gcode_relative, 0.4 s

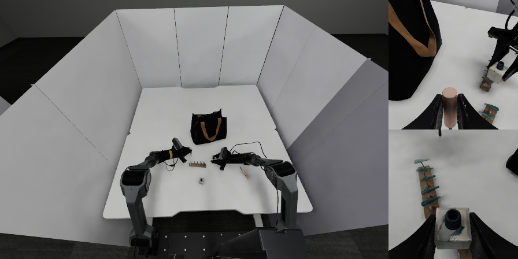R 418 -41 71, 28 80 -53, 94 -33 0, 27. L 447 116 142, 44 -81 -40, -88 -48 0, 13. Camera -56 78 963, 63 0 -78, -1 -100 -2

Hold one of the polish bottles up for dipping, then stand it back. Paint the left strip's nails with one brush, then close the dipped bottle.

T1 G91 G1 X-40.3 Y9.3 Z-1.0 A4.2 B0.4 C-3.2 S0.0
T2 G91 G1 X-2.7 Y-4.6 Z-1.1 A-0.4 B0.2 C0.6 S0.0
